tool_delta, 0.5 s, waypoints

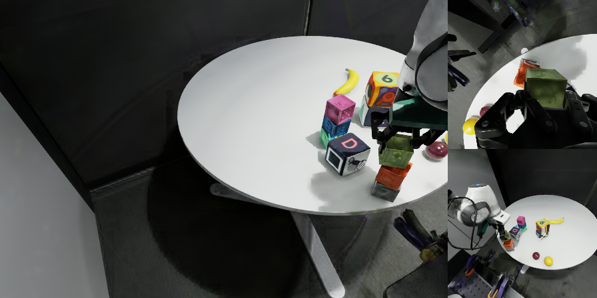R 344 500 453, 2 100 -2, -95 2 31, 49. Camera 655, -6 71 70, 100 9 0

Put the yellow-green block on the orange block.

R498481499498499499459
